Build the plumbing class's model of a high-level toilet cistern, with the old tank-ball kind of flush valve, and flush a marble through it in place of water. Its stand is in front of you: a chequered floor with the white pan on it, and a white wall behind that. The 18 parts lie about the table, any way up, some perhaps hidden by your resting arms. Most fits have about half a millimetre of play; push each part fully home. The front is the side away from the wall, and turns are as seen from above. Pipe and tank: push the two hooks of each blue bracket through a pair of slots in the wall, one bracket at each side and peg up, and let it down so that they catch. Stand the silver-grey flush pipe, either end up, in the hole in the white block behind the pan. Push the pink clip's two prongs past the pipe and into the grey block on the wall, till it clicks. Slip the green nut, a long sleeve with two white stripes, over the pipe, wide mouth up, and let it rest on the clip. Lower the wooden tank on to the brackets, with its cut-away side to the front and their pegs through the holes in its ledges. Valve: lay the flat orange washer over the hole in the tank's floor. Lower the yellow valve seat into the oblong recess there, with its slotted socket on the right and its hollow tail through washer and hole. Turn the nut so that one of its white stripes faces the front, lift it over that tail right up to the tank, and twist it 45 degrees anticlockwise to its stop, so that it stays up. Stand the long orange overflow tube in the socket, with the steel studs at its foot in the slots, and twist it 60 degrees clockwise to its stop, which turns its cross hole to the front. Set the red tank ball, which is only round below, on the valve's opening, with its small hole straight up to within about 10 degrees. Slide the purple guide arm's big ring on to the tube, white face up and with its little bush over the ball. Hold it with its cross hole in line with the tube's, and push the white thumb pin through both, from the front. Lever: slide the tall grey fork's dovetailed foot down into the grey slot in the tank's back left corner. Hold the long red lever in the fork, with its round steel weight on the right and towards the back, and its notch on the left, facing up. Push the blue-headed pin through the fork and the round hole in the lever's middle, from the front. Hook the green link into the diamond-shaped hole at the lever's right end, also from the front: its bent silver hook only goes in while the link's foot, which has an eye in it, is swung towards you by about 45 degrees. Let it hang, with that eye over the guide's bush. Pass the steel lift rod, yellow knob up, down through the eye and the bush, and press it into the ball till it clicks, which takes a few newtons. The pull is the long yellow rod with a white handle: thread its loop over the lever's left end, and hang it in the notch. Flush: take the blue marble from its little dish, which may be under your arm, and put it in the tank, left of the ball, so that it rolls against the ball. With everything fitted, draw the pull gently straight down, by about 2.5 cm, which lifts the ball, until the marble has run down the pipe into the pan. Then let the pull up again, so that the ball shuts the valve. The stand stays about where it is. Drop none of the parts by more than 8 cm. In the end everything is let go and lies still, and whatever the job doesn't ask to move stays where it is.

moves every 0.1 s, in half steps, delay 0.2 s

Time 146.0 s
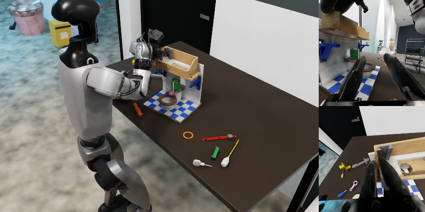C537 R505641531553549570579502439005e483642467 L490666504591468473469492405040e411662512

R504510502
R502510502
R504510504498502500496
R506512504
R506510502496502500496
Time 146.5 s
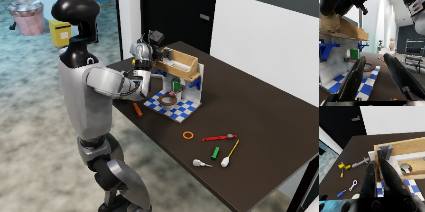C537 R505642532552549570580502440005e483643467 L490666504591468473469492405040e411662512

R504504502
hold
hold
R502496502
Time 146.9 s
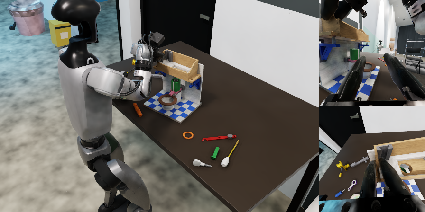C537 R506644532552551568579501439005e483643466 L490666504591468473469492405040e411662512

R500494502
R500496500
hold
hold
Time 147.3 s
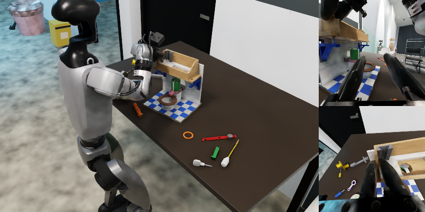C537 R506644532552551568579501439005e484643467 L490666504591468473469492405040e411662512

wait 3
R502502500
R502506500
R500510500
R498514502
R498514502
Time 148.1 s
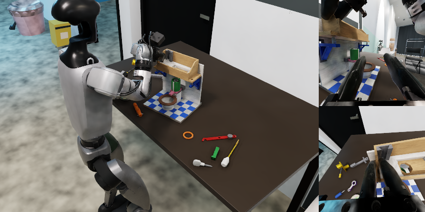C537 R506644532553550568579501439005e483643466 L490666504591468473469492405040e411662512

R500514502
R500516500
R500518500
R500500500500500500496
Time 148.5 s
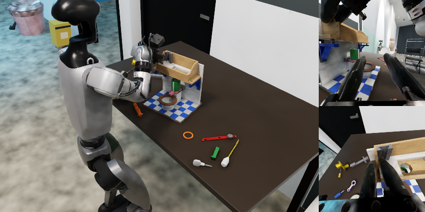C537 R506646532552550569579501439005e483644466 L490666504591468473469492405040e411662512

R500500500
hold
hold
hold
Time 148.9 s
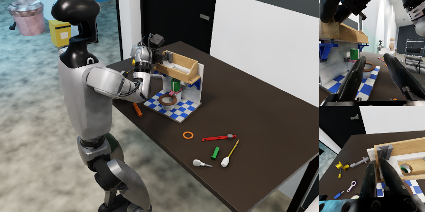C537 R506646533553549569579501439005e483644465 L490666504591468473469492405040e411662512

R498502500
R498500498
R498504498
R498506500
R498508500
